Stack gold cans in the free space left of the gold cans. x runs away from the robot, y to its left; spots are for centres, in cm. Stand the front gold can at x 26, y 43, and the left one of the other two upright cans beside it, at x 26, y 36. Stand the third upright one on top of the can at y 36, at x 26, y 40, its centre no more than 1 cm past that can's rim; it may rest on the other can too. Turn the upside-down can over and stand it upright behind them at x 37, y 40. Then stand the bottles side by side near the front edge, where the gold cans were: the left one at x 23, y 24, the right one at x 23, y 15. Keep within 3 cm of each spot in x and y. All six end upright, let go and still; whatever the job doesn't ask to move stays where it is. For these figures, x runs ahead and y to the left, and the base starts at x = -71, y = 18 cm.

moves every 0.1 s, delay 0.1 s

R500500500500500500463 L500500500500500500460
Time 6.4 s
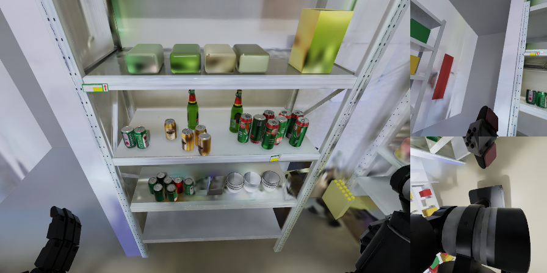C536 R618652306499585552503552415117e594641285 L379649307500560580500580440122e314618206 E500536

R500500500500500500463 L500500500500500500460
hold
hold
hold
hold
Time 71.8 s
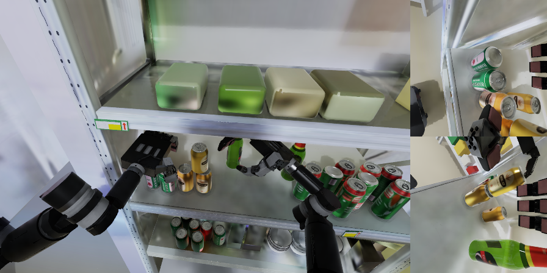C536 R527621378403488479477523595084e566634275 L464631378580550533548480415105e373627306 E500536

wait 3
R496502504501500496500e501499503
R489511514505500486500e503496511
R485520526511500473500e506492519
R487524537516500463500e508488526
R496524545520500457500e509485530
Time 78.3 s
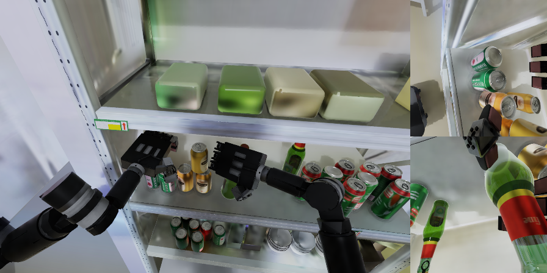C536 R528634371461591512489483598045e589647275 L464631378580550533548480415105e373627306 E500536

R499501497
hold
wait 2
R501505500
R502509500
R501507500
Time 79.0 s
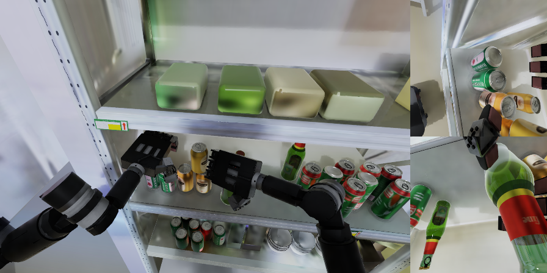C536 R527636368465593512488483598045e590648274 L464631378580550533548480415105e373627306 E500536

R500505500
R500505500
R500503500500499500540
R500501500500499501540
R501501500499500500510
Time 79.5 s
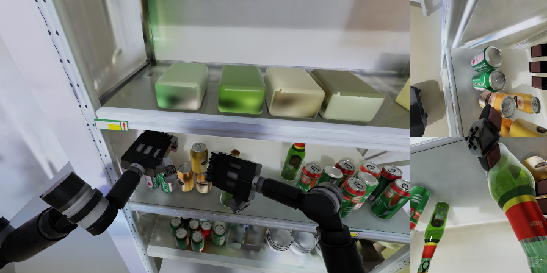C536 R527638368464593512487482598078e591648272 L464631378580550533548480415105e373627306 E500536

hold
hold
hold
hold
R497498498
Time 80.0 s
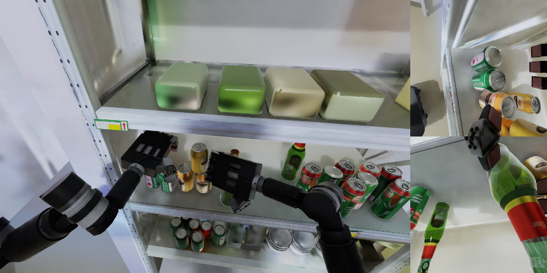C536 R527638368465593512487483598082e591648273 L464631378580550533548480415105e373627306 E500536

R494497497
R493496498
R496497498
R492491491
R486484484
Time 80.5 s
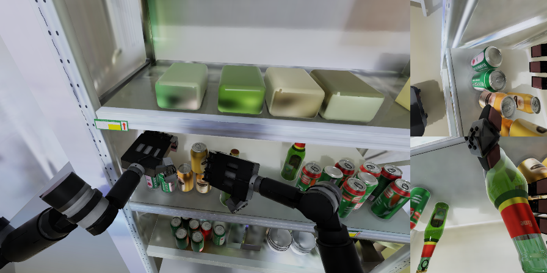C536 R524636367465593511487483598082e589648273 L464631378580550533548480415105e373627306 E500536

R490488490
R498496498
R500500500
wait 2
R499498501499502505500e498501496
R498491502495507516500e492502488
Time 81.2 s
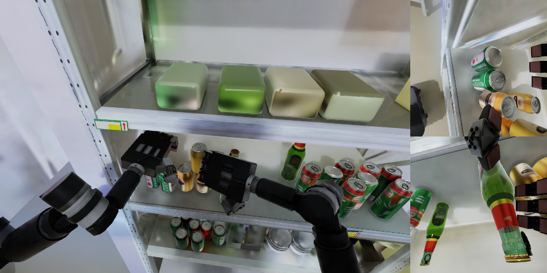C536 R521632363463592511488483598082e585647271 L464631378580550533548480415105e373627306 E500536

R499485504491513528500e485503479
R504480509488518537500e481503472
R514480512486520543500e478501468
R524482515487521542500e478500466
R531489515488520538500e480498469
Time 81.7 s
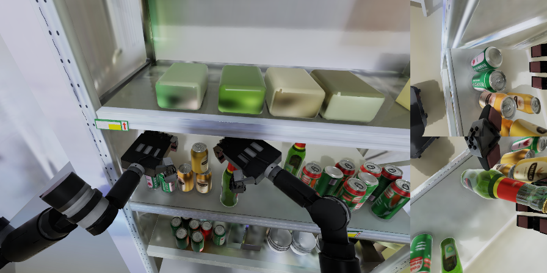C536 R525622368417553515523507597082e577648260 L464631378580550533548480415105e373627306 E500536

R531495512492517529500e485498475
R522499507495511517500e491498484
R508500502498503506500e497499495
hold
hold
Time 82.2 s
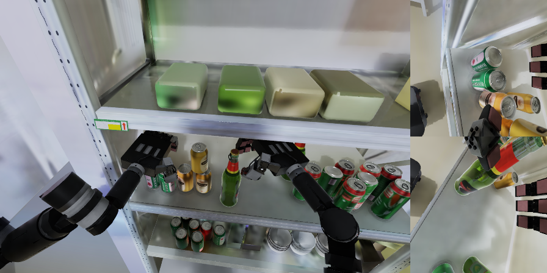C536 R536620373407522530535529589082e571647251 L464631378580550533548480415105e373627306 E500536

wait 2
R501503502500500498500e501500501
R504509507500501493500e503500506
R509516514499502488500e505500513
R515523520498503483500e506499519
R523526525497504479500e507497523
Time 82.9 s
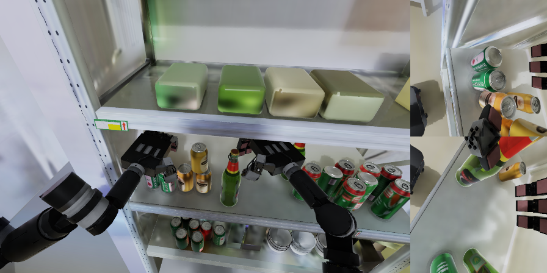C536 R539626377412536532541525588082e572647255 L464631378580550533548480415105e373627306 E500536

R531525529497505476500e509496528
R538523530497506474500e510495530
R545519530496507473500e510493530
R552513529496508473500e510491531
R555506526497509474500e510491529
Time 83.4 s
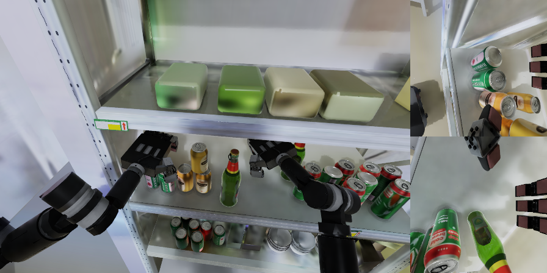C536 R560639393444575536559506580082e577644269 L464631378580550533548480415105e373627306 E500536

R553500522497509477500e510490527
R550495518497508480500e509490524
R543492513497507483500e507491520
R532493509498506488500e505493515
R518495505499504493500e503496508
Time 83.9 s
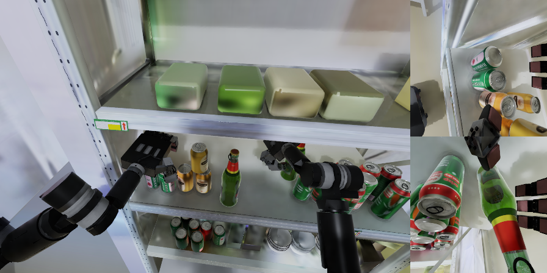C536 R587639402483592536569485571082e582640282 L464631378580550533548480415105e373627306 E500536

R506498501e501498503
hold
hold
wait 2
R497500500500499500507
R495500499500499500507
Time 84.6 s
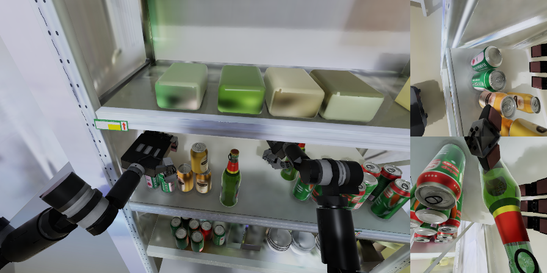C536 R590638403488593535570483569085e583639284 L464631378580550533548480415105e373627306 E500536

R502503498
R509506498
R510506498e516506499
R509506498e516506500
R509505499
